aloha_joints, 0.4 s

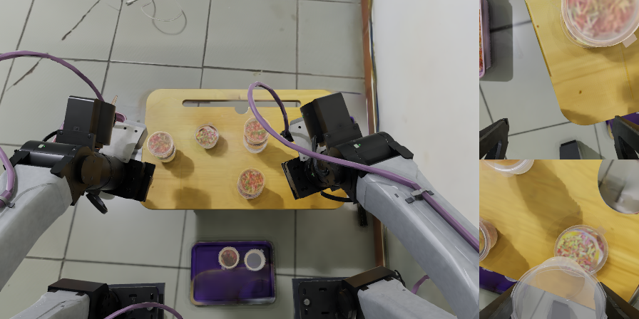R joints 17 75 42 -44 -2 -3, 233 -150 88, 21 11 -97, 35 -94 -3, 50. L joints -8 75 41 -43 3 8, 239 187 81, 22 -8 -97, -30 -95 1, 75. Camera 58 -12 717, 31 -2 -95, -3 -100 1
[-0.147, 1.316, 0.711, -0.743, 0.047, 0.146, 0.83, 0.301, 1.304, 0.734, -0.764, -0.043, -0.053, 0.56]

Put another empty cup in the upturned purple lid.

[0.018, 1.435, 1.088, -0.984, 0.000, 0.013, 0.84, 0.867, 1.221, 0.539, -0.620, 0.066, 0.209, 0.52]
